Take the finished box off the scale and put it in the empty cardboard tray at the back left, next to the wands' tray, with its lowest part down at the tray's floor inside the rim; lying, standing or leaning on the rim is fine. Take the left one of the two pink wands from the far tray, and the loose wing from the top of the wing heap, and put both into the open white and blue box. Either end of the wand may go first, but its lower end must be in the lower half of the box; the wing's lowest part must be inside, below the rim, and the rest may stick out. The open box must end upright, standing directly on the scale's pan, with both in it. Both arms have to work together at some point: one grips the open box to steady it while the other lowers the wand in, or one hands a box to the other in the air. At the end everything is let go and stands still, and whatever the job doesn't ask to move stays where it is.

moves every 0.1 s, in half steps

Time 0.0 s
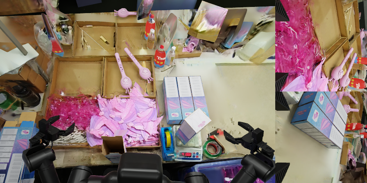C565 R640785332462556573589502545108e600765226 L396788346537557573590497457108e407772227

R494502499500498498500e499500494
R480508496501492494500e498496478
R455516490505484491500e496490454
R428524481507478489500e494482432
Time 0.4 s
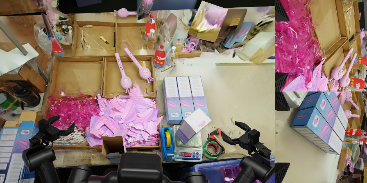C565 R634786331459555572585496552108e600763221 L396788346537557573590497457108e407772227

R405524471511476491500e492474416
R386520460514474497500e491462406
R373510450516474503500e491450402
R368492442519478510500e491438400
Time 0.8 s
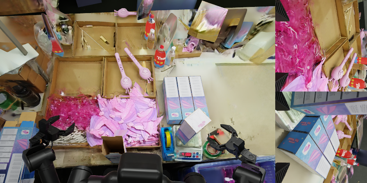C565 R610786325447545571575486565108e598755203 L396788346537557573590497457108e407772227

R374474435520486520500e491428404
R391458434519494526500e490420413
R414448438517502529500e491418425
R441444447515508529500e492422438
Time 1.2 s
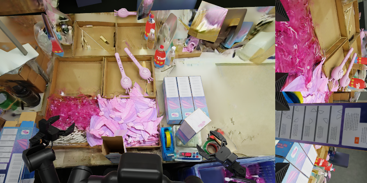C565 R590774314439522576576489564108e597741187 L396788346537557573590497457108e407772227

R462450455509510527500e494432454
R481462468506510522500e495446468
R490478481503506512500e498466482
R495494492e499486492
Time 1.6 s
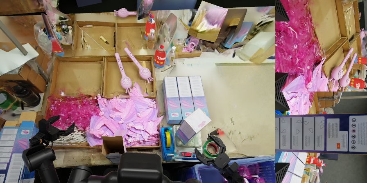C565 R587767309442511580581496559108e596731181 L396788346537557573590497457108e407772227

hold
hold
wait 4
R494504505
R487508509
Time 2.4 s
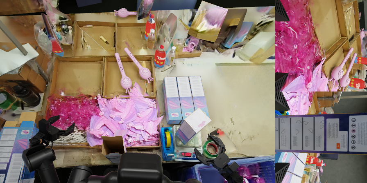C565 R586768309442511581581497559108e596732181 L396788346537557573590497457108e407772227

R470516525
R459520538
R454514548
R453508555
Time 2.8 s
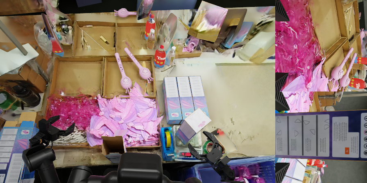C565 R579772317442511581581497558108e597736185 L396788346537557573590497457108e407772227

R456504550
R460502544
R475502530
R484500518
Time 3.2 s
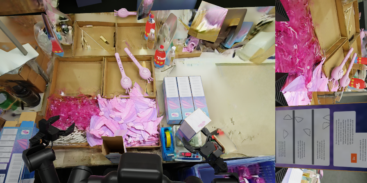C565 R573772325442511581581497559108e600741189 L396788346537557573590497457108e407772227

R493500509
R496500502
hold
hold
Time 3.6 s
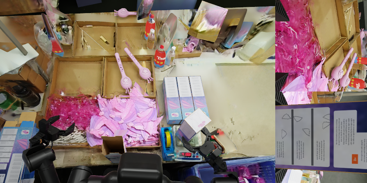C565 R572772325442511581581497559108e600742190 L396788346537557573590497457108e407772227

R500500500500498500475 L510494503
R500500500500498500475 L518486504502502500500
R500498500500500500479 L545468512506506497500
R500496500500500500485 L564454516506506495500
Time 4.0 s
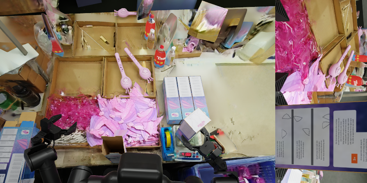C565 R572772325441511580580497559098e600741190 L402784347539555573589496455108e408773228

R500474502500500500486 L582440522508508495500
R498450502500500500486 L589434524510510495500
R481428514 L593432526510512495500
R464424525502496500490 L593432524510510497500
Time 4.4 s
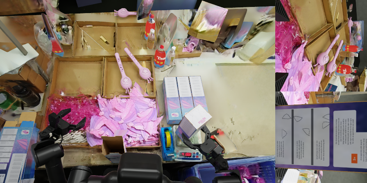C565 R570764327442512580581498559098e603739191 L419772352546550574586495450108e409775235

R434444546502494502490 L593430524512510497500
R414468566502494502490 L593430524512510495500
R396480574502490504490 L591430524510510495500e498504560
R391480576504490504490 L593430524510512495500e496500569
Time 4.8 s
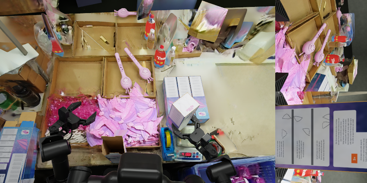C565 R554760341440513579579500561098e610744204 L438758357552543573583496444108e410776246

R391482578504492504490 L591430524510510497500
R391484578504492504490 L593430524510510497500
R393484580504490504490 L594428521512512497500
R393482580504490502490 L592430522512512495500
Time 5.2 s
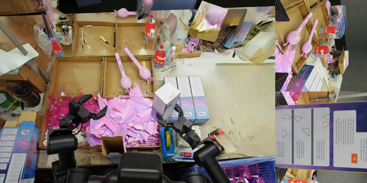C565 R532761357436512576576501565098e611755228 L456745361558538572579497439108e413775262

R397480584506494501490 L594430521510512495500
R395478582506494503490 L594430521510510495500
R395480582504492504490 L592428522510510495500
R395478582504492504490 L588432522506508495500e473452579
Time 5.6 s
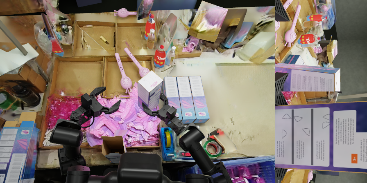C565 R512761373433511573574501568098e599766250 L476732365566530570573499432108e417772278

R405478575504494504490 L575440529506504497500e485452578
R412482566504494504490 L580438535506506497500e511458579
R440484546 L576462541506506497500
R464484527 L570490544
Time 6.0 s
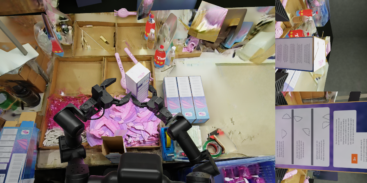C565 R497760385430510571572501570098e587769264 L490723373567526569572500430108e418765290

R485488513 L567514546
R494490505 L563518550e492480521
R498490500 L557522547e486480519
R498490500 L544524544
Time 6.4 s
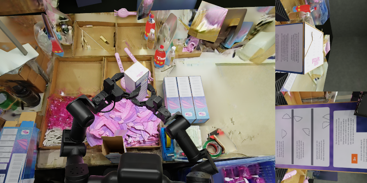C565 R496760386430510571572501570098e586769266 L502726383568525569571500430108e418762294

R498490500 L531514527
R500490500 L519508514
R500492500 L511502507
R500494500 L506500501
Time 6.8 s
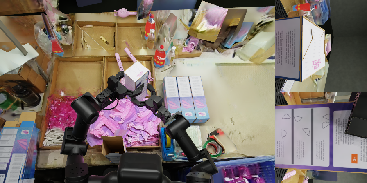C565 R496759386430509571571501570098e586769266 L505728386568526569571500430108e420761295

R500496500
hold
hold
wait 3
L500500500500502500460
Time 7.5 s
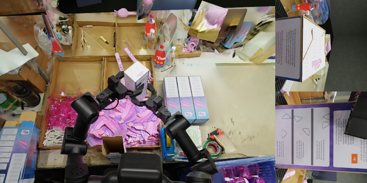C565 R496759386430509571571501570098e586769266 L506728386568526568571500429106e420761296

L500500500500502500460
L498500502500500500465
L498500502500500500479
L496500502500498500486
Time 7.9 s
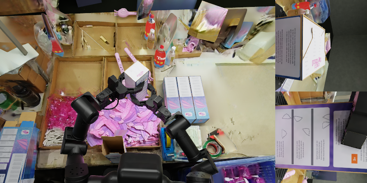C565 R496759386430509571572501570099e586769266 L506728386569526568570500429082e420761296

L496500502500498500486
L496500502500500500486
hold
hold
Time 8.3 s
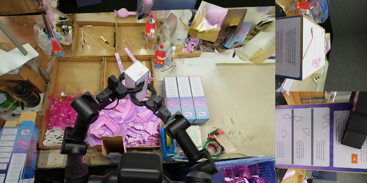C565 R496759386430509571572501570099e586769266 L506727386569526568570500429082e419761296

hold
hold
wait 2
R502500498500500500514 L496500504
R506498495500500500511 L495500507
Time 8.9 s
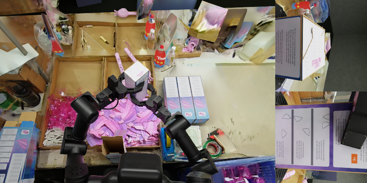C565 R496758386430508571571501570101e586769265 L505728386569526568570500429082e419760296

R524496474500498500509 L472500527
R544504458498500498505 L458494540502498500490
R550510437498496500500 L426488551502492500490
R547506421498492504500 L406486553502488498490
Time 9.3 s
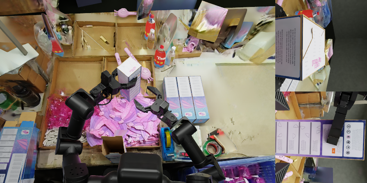C565 R502754375427505568569501573108e593768257 L493730395565528570573500432082e413758295

R528508417499486508500 L386484545504476498490
R510506415501480510500 L378488531502470498490
R500508416501480510500 L377494521502470498490
R498508418501480512500 L375490522504468498490
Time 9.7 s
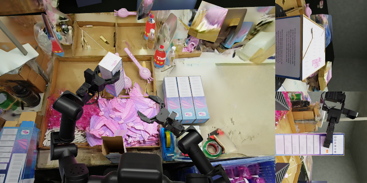C565 R503751357418495557557503582108e600766244 L467729403548527584587500450082e407759291

R496506416501478512500 L373490520502468498490
R496506418501478512500 L373490520502468498490
R494504418501478512500 L373490522502468500490
R495506420501480512500 L375492522502468500490
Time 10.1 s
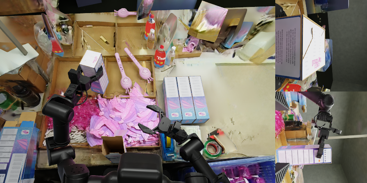C565 R501748338410484541541505591108e602765235 L439729409526527593596500473082e404760287

R495504420501480512500 L373492522502468498490
R494504418499478512500 L373494522502468498490
R494502418501478512500 L376498524502468500490
R492502418501478514500 L378502523502470500490
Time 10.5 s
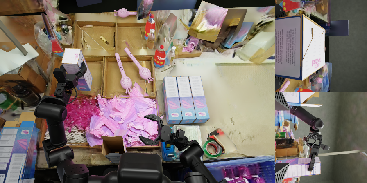C565 R500745320407472524524504597108e603763228 L411730414502527596600501498082e402760285

R490502419499478514500 L385522519502474498490
R490504419499478512500 L387540516502476498490
R490502419501476512500 L393562514500480498490
R490500419501476514500 L395568514500482500490
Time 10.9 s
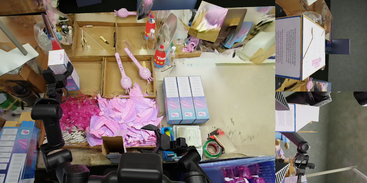C565 R498742302408461506506501600108e602763223 L387740417485526595599500515082e401761282

R491502425501480512500 L401568513500484500490e505514486
R491502428499480510500 L407564513502484498490e509512493
R493504450499486506500 L439554510502490498490
R493506470498492504500 L464548505502494498490
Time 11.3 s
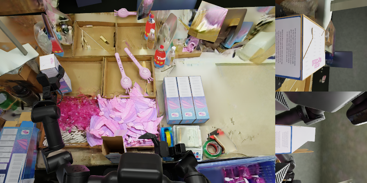C565 R497740289411455494494499600108e600763220 L369753419475527593597500526082e401763280

R495508486 L488532503
R498510496 L502526502
R498512500 L506512503
R498512500 L506504503
